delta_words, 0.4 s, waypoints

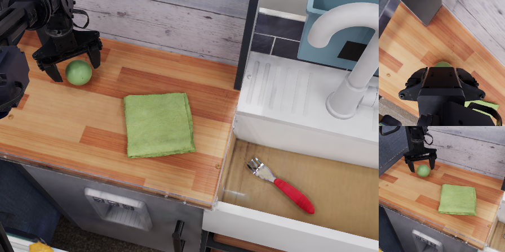R -179 567 388, -1 100 0, 90 1 43, 51. Camera 744, 0 90 45, 100 0 0

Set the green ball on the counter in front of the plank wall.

R right 4 down 14 tipaway 0 open 1
